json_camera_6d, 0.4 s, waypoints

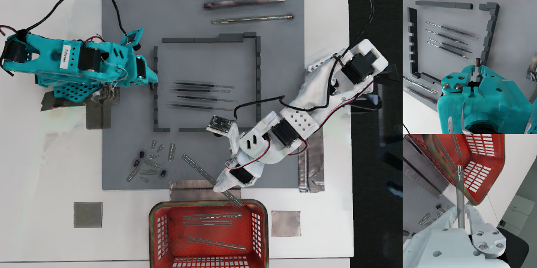R 26 88 725, -58 54 60, -31 53 -79, 8. L -85 -102 814, 50 9 86, -86 17 48, 7. Camera 865, -2 -1 -100
{"right": {"position": [0.026, 0.088, 0.725], "rotation": [0.749, 0.648, 0.142, -0.313, 0.534, -0.785], "gripper": 0.008}, "left": {"position": [-0.085, -0.102, 0.814], "rotation": [0.106, 0.981, -0.161, -0.859, 0.172, 0.482], "gripper": 0.007}}

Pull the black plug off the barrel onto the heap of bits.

{"right": {"position": [0.043, 0.167, 0.729], "rotation": [0.890, 0.413, 0.193, -0.171, 0.695, -0.699], "gripper": 0.000}, "left": {"position": [-0.103, -0.036, 0.821], "rotation": [0.002, 0.970, -0.242, -0.947, 0.079, 0.310], "gripper": 0.000}}
